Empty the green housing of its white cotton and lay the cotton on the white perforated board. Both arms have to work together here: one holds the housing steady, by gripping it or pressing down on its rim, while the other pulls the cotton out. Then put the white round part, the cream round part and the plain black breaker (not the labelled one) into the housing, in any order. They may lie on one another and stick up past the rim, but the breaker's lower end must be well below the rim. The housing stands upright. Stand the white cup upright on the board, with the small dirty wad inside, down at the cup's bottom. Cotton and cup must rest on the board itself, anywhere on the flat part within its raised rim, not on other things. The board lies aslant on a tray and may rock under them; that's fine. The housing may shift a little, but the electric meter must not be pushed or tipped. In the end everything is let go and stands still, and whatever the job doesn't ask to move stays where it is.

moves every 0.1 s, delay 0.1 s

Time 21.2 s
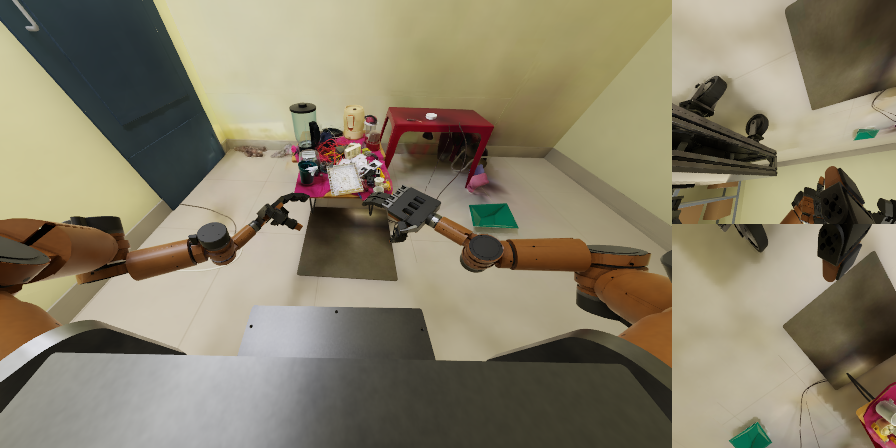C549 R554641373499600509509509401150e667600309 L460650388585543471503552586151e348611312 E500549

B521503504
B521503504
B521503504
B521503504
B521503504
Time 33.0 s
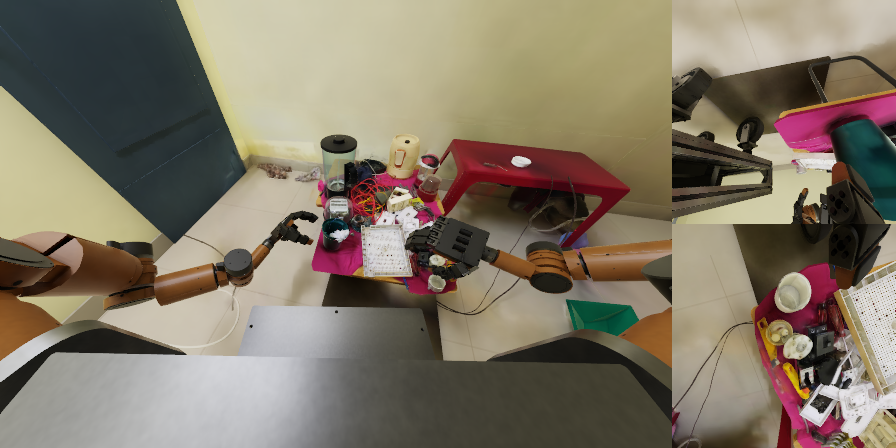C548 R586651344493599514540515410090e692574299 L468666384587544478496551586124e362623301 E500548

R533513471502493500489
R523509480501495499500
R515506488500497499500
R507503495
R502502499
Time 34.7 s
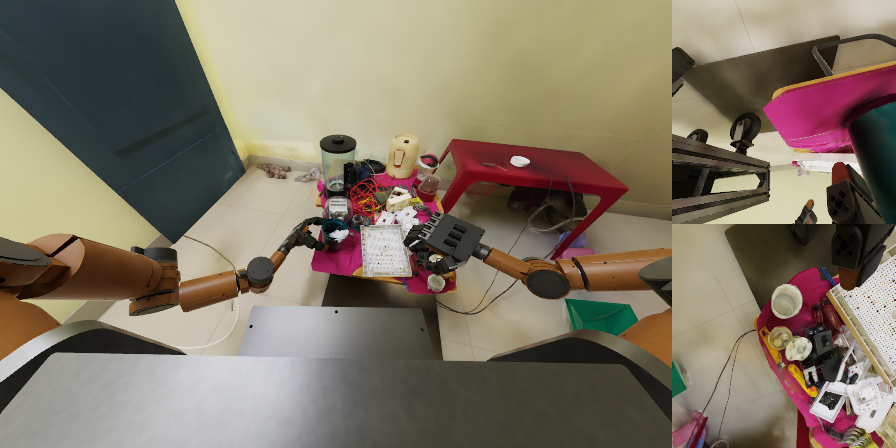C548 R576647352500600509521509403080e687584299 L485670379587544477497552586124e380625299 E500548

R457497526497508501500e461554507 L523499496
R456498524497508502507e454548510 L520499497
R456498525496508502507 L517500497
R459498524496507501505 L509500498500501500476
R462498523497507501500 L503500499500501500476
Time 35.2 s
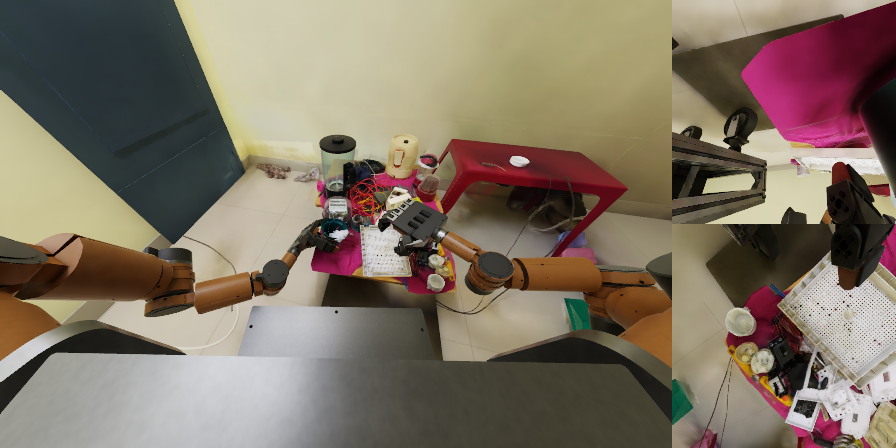C548 R554646367501600503505503400088e666607306 L496670377587544476497552585112e390624298 E500548

R472498515499504501500 L500501500500500500473
R482498508499502501500 L500500500500500500472
R493500505 L500500500500500501470
R498499501 L500500500500500500479
L500500501500500499487
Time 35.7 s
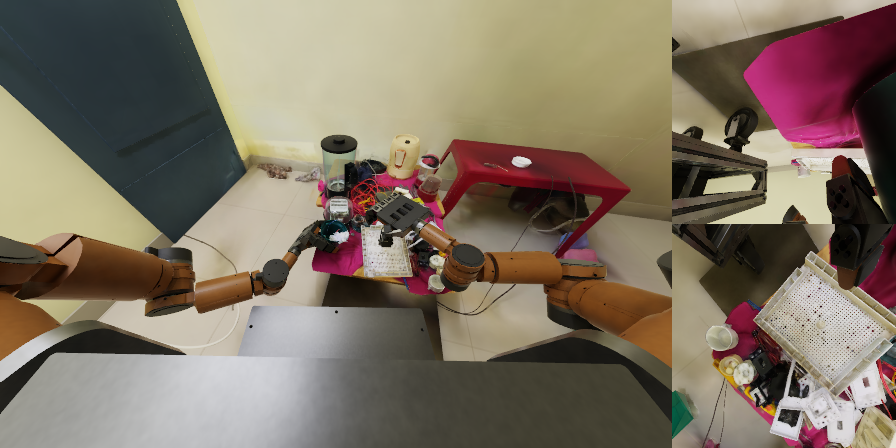C548 R543645373500600500499500400090e652611312 L496670377587544476497552586064e390624298 E500548

L500501500500500501492
L500500500500500501492
L500500500500500500492
hold
hold
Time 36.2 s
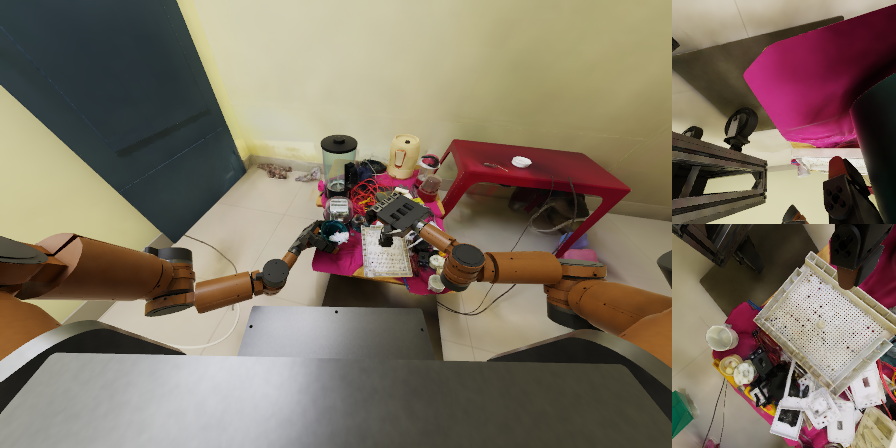C548 R543645373500600500499500400090e652611313 L496670377586544476497552586061e390624298 E500548

hold
hold
L496498501
L492495502
L485494503501500499490
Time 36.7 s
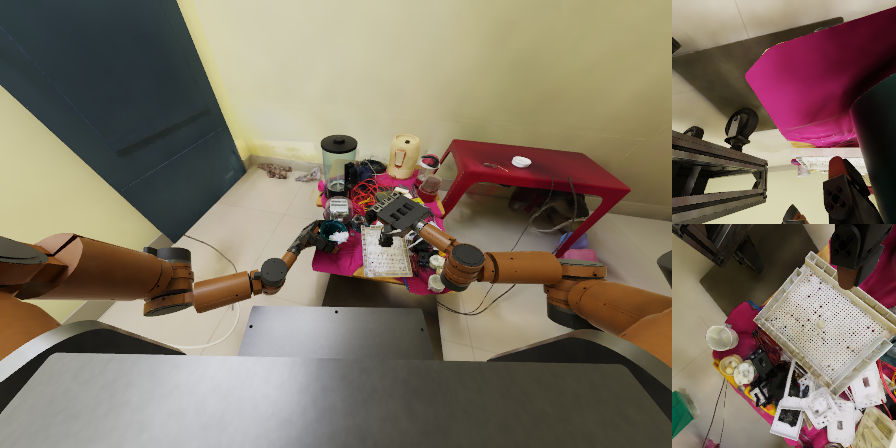C548 R543645373500600500499500400090e651611313 L495669377586544476497552586061e388624298 E500548

L481494504502501498490
R494502502500501501500 L477499504503503496490
R487503505500502501500 L474502505505504495490
R479503508499503502500 L473505505506505496490
R472504510498504504500 L474505505506505495490
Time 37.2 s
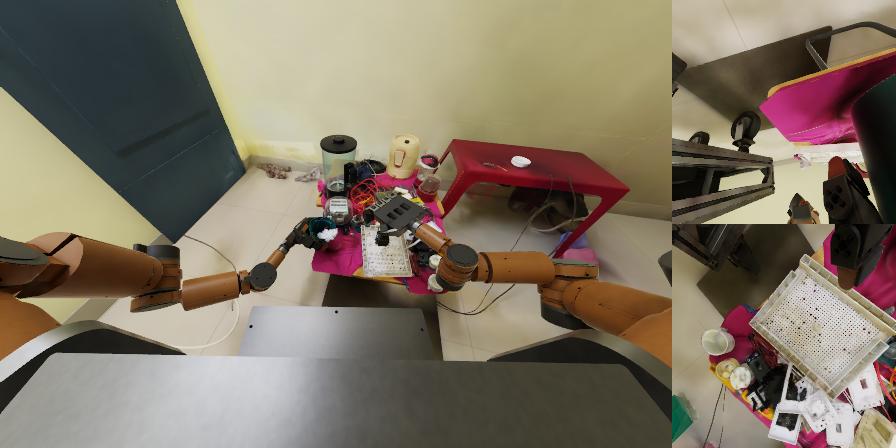C548 R538646375498600499495499400090e645613314 L482667380589537473507546589042e379624301 E500548

R470504510499504504506 L482505503505504498508
R470504510499504503506 L489504502503502499500
R470504511499504503500 L494501502
R470504511499503504500
R477503508499502503500
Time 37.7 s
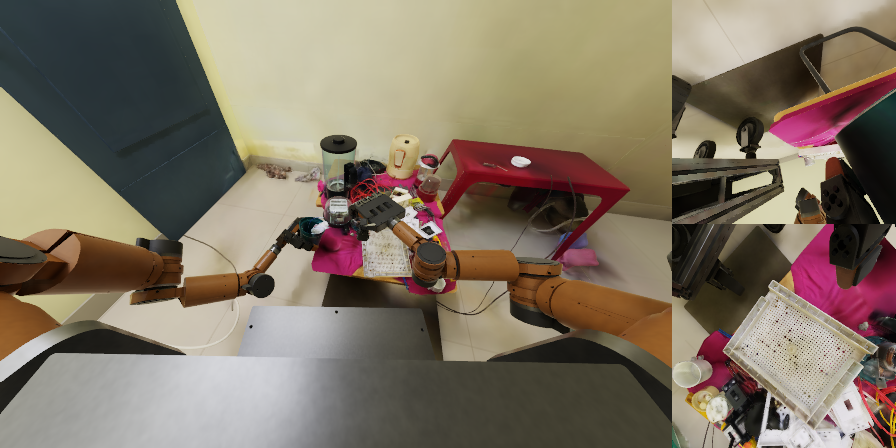C548 R523649381491600497488496401096e630615316 L476668381589535472512541591052e378623303 E500548

R484502505499502501500
R492501502
R497500500
hold
hold
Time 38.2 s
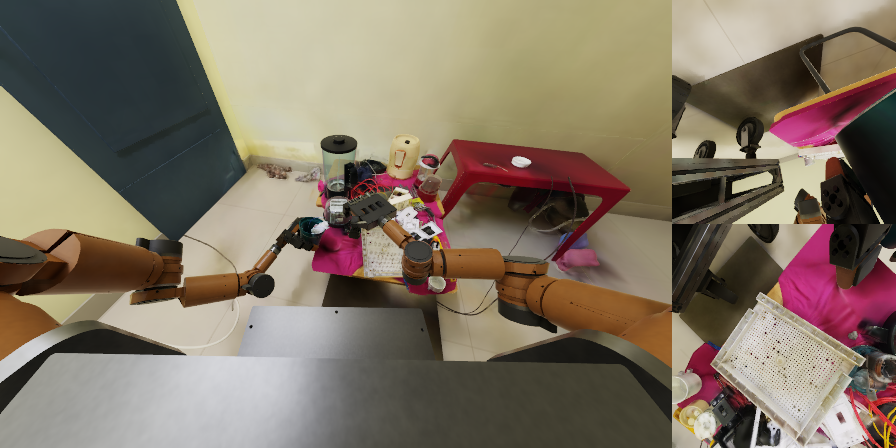C548 R518649383489599496486495401096e622615316 L476668381589535472512541591052e378623303 E500548

hold
R501500495497502500509
R501500490495504500509
R500499478489509500520
R501499468482514499518
R499499463480515500526
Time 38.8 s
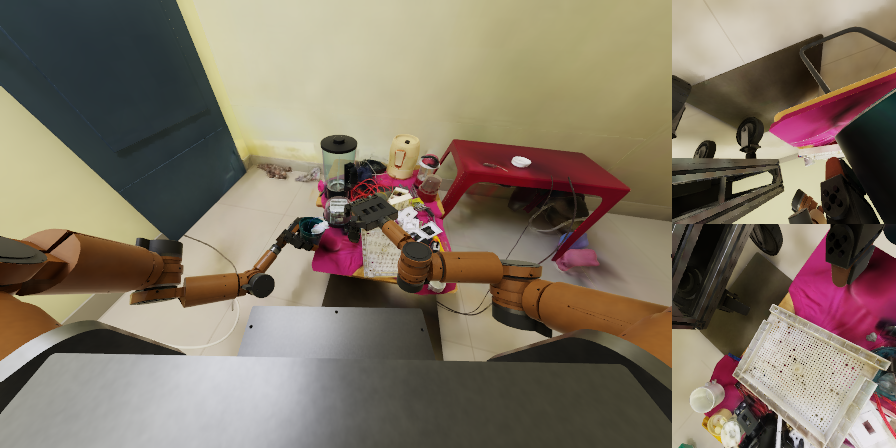C548 R520650374490598481471478407123e616616313 L476668381589535472512541591052e378623303 E500548

R499500463480515500520
R496511478486510500513
R495522493492506500507e492494505
R498530503496503500500e501494509
R499532512
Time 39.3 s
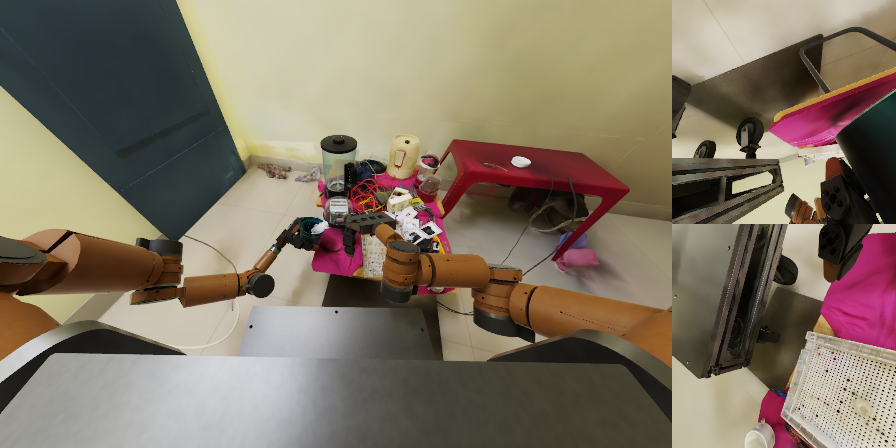C548 R518656365484591461456458421150e604615311 L476668381589535472512541591052e378623303 E500548

R501529508
R501525504
R500520503
R501515501e501496506
R500512500e502495508
